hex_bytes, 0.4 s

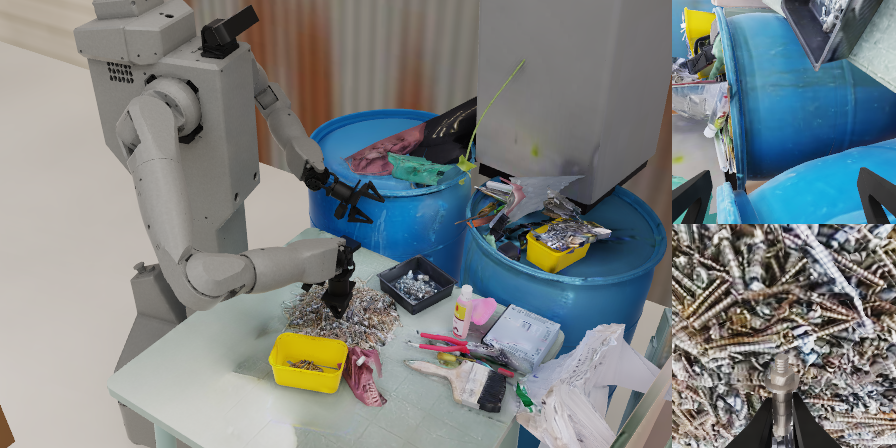R 7 1288 1431, 0 100 0, 36 0 93, 12. L 122 1154 1763, 87 37 -33, -35 93 14, 89. Camera 1317, 0 56 83, 100 0 0

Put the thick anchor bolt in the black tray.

7FC8375EE80880180EEC8800800800800800800036
